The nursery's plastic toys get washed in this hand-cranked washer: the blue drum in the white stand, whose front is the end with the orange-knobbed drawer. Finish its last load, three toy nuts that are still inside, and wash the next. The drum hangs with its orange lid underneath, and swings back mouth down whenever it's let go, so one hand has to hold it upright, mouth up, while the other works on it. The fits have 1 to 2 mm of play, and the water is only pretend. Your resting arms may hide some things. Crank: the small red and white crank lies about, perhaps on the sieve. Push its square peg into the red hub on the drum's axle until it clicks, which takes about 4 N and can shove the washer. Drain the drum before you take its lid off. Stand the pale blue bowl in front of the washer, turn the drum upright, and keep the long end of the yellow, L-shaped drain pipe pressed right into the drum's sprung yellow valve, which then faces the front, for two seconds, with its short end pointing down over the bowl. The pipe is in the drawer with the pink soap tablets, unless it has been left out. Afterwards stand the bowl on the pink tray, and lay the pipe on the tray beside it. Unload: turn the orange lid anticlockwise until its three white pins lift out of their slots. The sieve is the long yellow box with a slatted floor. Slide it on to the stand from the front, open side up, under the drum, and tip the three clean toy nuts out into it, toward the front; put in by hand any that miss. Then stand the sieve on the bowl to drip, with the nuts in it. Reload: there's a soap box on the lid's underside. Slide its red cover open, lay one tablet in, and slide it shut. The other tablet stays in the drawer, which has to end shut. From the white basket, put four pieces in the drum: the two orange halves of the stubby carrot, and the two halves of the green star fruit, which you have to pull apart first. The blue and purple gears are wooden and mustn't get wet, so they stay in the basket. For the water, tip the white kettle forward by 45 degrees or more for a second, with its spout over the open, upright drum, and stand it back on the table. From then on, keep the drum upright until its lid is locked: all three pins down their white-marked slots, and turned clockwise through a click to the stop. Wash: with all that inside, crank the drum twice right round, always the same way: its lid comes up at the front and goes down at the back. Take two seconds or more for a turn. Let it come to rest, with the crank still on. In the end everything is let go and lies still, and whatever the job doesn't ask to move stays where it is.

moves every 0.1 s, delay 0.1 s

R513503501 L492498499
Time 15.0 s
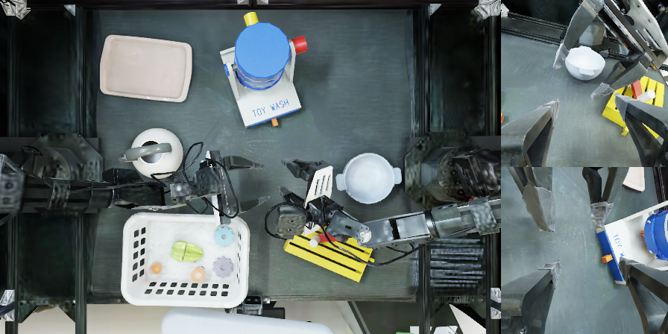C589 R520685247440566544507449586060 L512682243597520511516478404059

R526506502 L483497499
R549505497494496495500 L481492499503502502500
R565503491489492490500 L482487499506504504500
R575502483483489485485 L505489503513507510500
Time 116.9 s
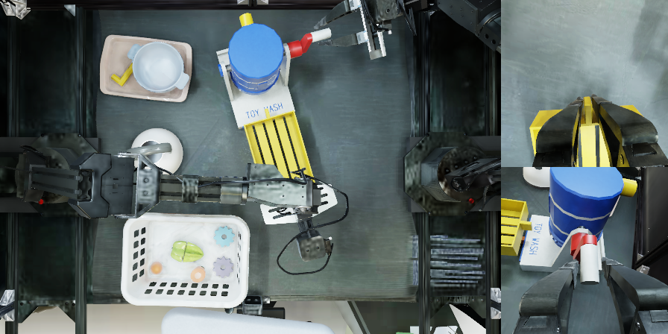C589 R537671316413546484472480594023 L529702228506597478404499472008

R500499500500500500477
R500500500500500500483
R501500500500500500483
R500500500500500500483
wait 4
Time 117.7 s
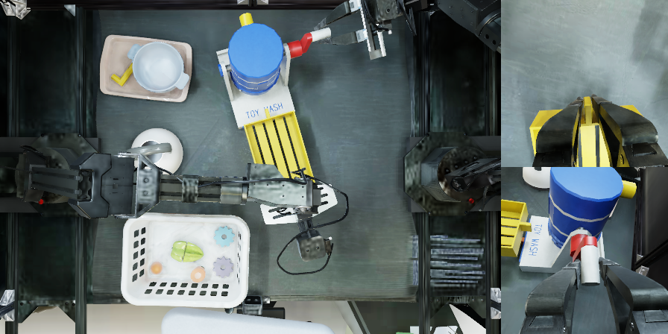C589 R537671316413546484472479594017 L529702228506597478404499472008

hold
hold
hold
hold
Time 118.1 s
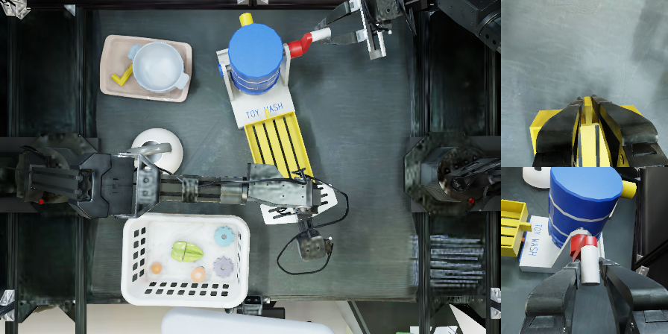C589 R537671316413546484472479594017 L529702228506597478404500472008

R498500499501500498490
R496499498502501497490
R494499498502501496490
R493500497501501495490
R494500497501500496490
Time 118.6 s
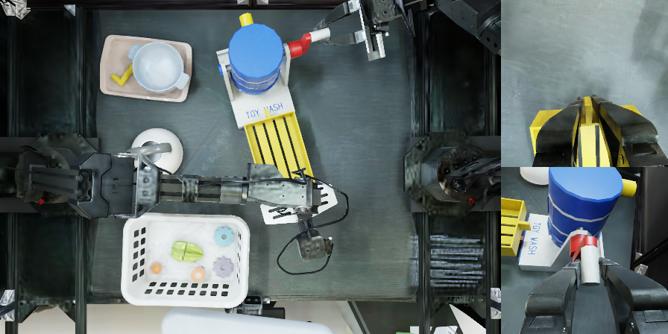C589 R536670316414550486473479594017 L529702228506597478404500472008

R494500498
R495501498
R496501498
R494501505
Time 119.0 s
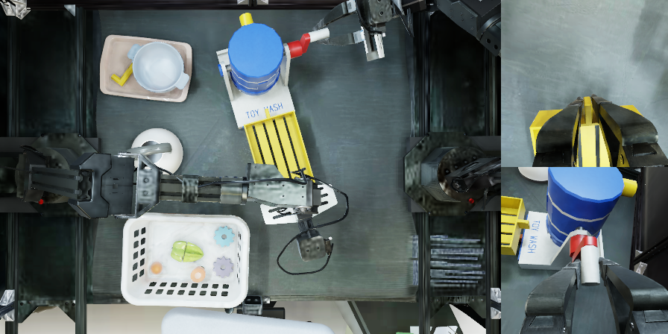C589 R536670316415551487473479594017 L529702228506597478404500472008

R493501512
R492509521
R491515527
R492523525
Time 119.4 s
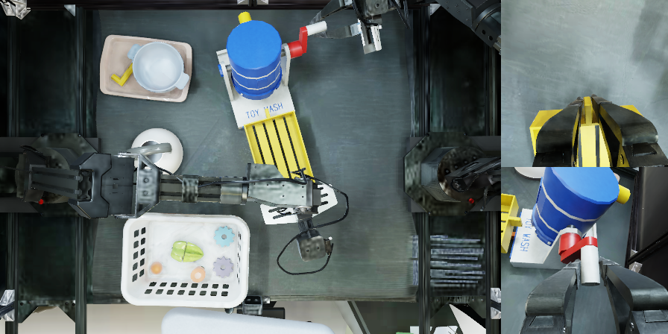C589 R534672322416552487472478593017 L529702228506597478404500472008

R493531521
R495536511
R497538503
R500537492
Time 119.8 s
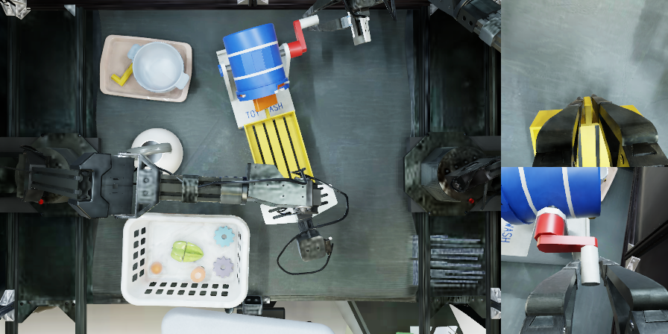C589 R532682326415552486471477593017 L529702228506597478404500472008

R503536483
R506530473
R508525467497500499490
R506514469
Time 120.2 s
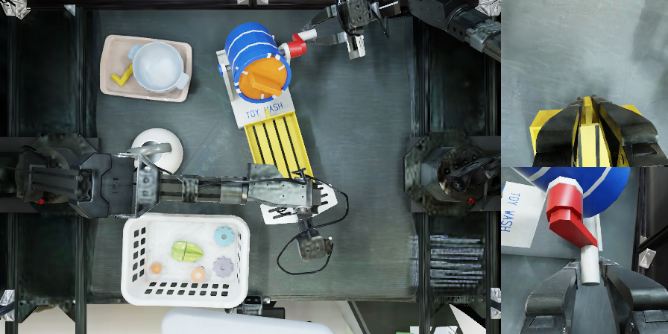C589 R534691320415551487472477593017 L529702228506597478404499472008

R505505476
R503502485
R501502490
R500504494
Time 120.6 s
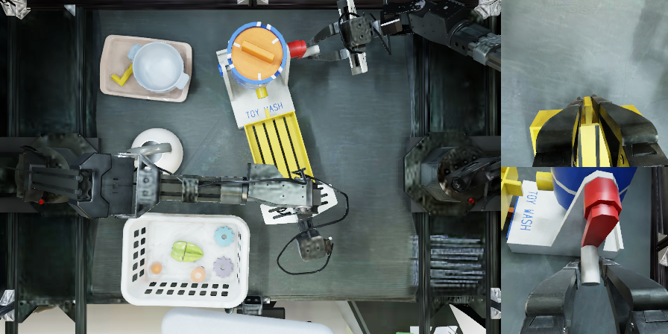C589 R536692315415552487472479594017 L529702228506597478404499472008

R500504495
R500504496
R500504495
R500505495
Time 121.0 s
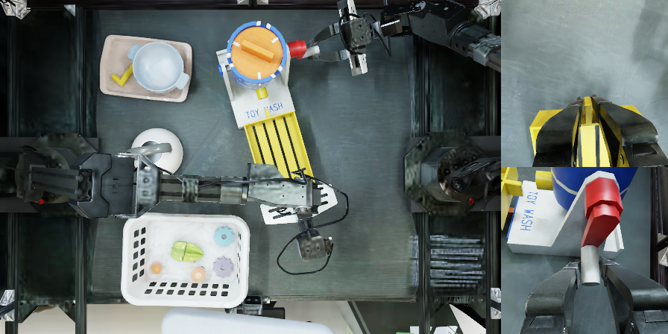C589 R535693315415551487473478594017 L529702228506597478404499472008

R500504495
R500504495
R500504496
R500503496
R500503496
R500503497
R500502498
R500502497
R500503498
R500502499
R500502498
R500502498
R499501499
R500502498
R500502498
hold
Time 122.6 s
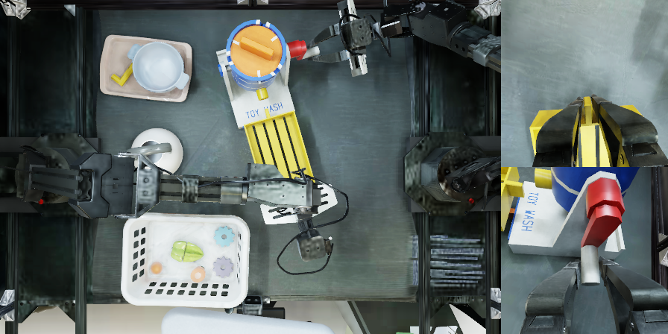C589 R535693315415551487473479594017 L529702228506597478404500472008

R500502499
hold
hold
R500502498
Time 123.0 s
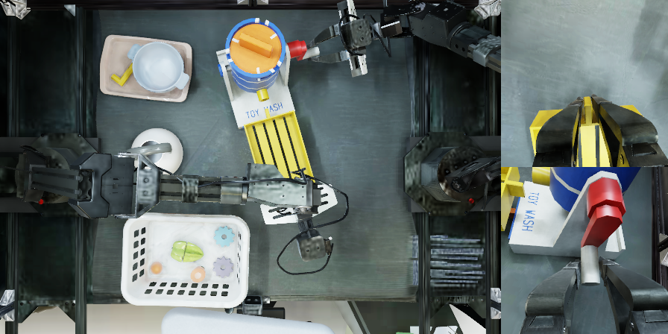C589 R535693314415551487472479594017 L529702228506597478404500472008

hold
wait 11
L499501506
L498503510
L497503518
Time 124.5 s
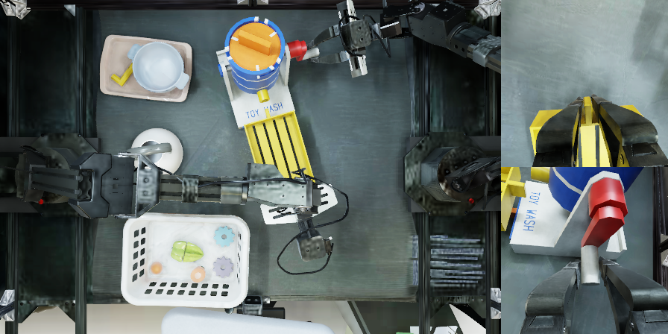C589 R535693314415551486472479594017 L529703229506597477404500472008

L495503521500499501493
L494499524
L493497525
L493493525
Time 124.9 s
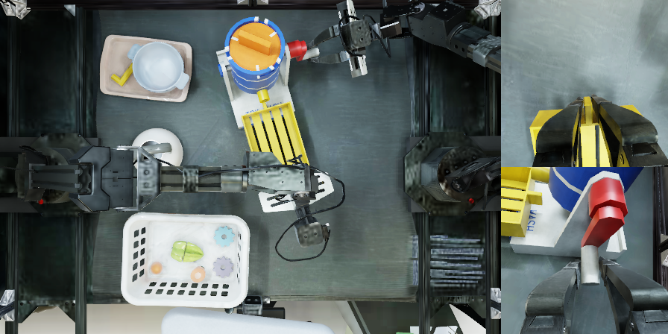C589 R535693314415551486472479594017 L527706236504597477404497471008

L494492523
L494492524
L493492523
L493492525
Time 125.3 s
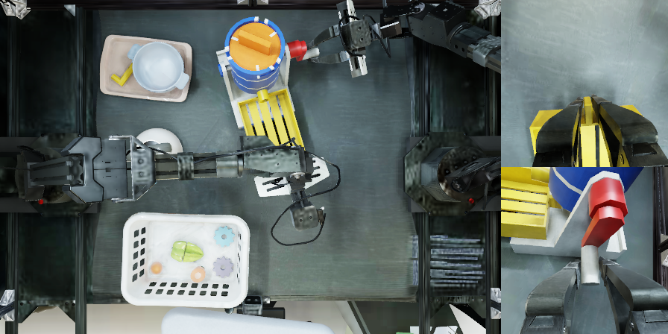C589 R535693314415551486472479594017 L525706244504597477404498471008

L493492526
L491493532
L489493537
L488494541
